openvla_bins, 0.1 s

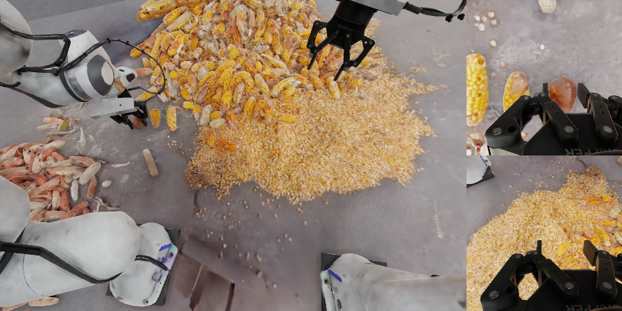R 229 -213 532, -24 73 64, -83 -49 25, 66. L -368 -120 808, 11 54 83, -98 21 -1, 48. Camera 703, -7 -36 -93

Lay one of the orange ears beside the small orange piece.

128 128 128 128 128 128 192 129 124 116 128 127 127 140
